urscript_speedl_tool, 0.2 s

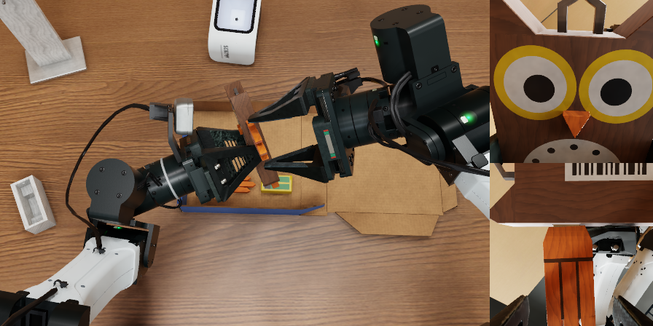R 3 567 221, -94 34 -8, 29 65 -71, 55. L -17 660 250, 93 -8 37, 16 -79 -59, 77. Camera 905, -4 95 32, 100 4 0

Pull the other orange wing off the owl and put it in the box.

speedl(in_tool([0.000, 0.000, 0.000, 0.02, 0.00, 0.01]), a=5) # right
rq_move(197) # right
speedl(in_tool([0.000, 0.000, 0.000, 0.00, 0.00, 0.00]), a=5) # left
rq_move(104) # left
